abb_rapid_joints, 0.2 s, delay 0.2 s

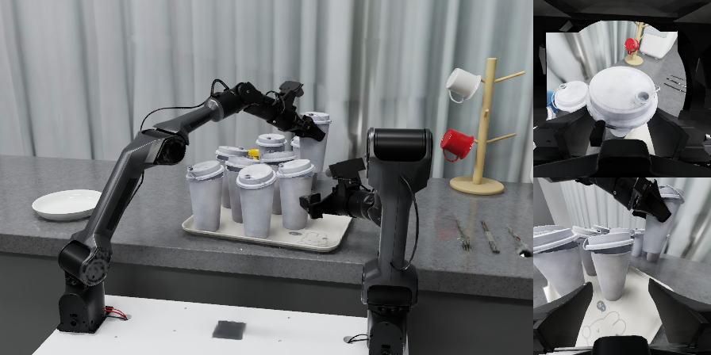R joints 3 67 -16 -55 -51 35, 281 -149 95, 73 66 -17, 67 -74 4, 89. L joints -33 127 -135 -31 43 28, 482 -103 201, 52 -71 -48, -79 -61 4, 76. Camera -910 -228 513, 94 16 -30, 17 -99 0
T_ROB_R: MoveAbsJ [3.4,67.0,-16.2,-55.4,-51.1,35.2], vmax, fine, tool0;
T_ROB_R: g_MoveTo 89.4;
T_ROB_L: MoveAbsJ [-33.3,127.3,-135.4,-31.3,43.0,28.3], vmax, fine, tool0;
T_ROB_L: g_MoveTo 75.9;

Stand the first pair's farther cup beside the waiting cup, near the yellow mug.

T_ROB_R: MoveAbsJ [9.5,71.9,-12.8,-44.7,-51.7,25.2], vmax, fine, tool0;
T_ROB_R: g_MoveTo 90.4;
T_ROB_L: MoveAbsJ [-22.9,115.3,-115.2,-36.1,33.6,36.6], vmax, fine, tool0;
T_ROB_L: g_MoveTo 72.8;
